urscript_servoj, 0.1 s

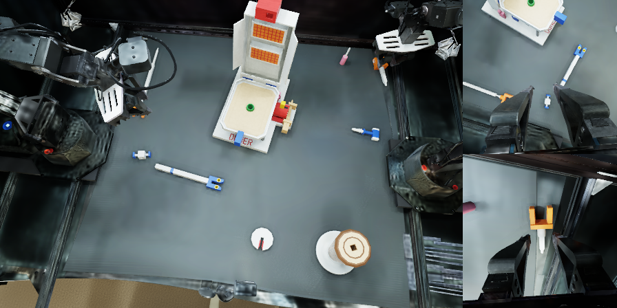R joints -77 5 33 0 44 3, 331 -385 40, 13 2 -99, 21 -98 1, 32. L joints -4 -43 44 15 60 -29, 31 230 210, 18 -50 -85, -94 -35 0, 27. Camera -305 21 802, 38 2 -93, 9 -100 1
servoj([-1.3415, 0.0953, 0.5752, -0.0080, 0.7749, 0.0529]) # right
rq_move(134) # right
servoj([-0.0673, -0.7424, 0.7686, 0.2586, 1.0394, -0.5126]) # left
rq_move(152) # left

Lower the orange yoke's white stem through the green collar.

servoj([-1.3399, 0.1320, 0.5836, -0.0118, 0.7480, 0.0568]) # right
rq_move(133) # right
rq_move(148) # left
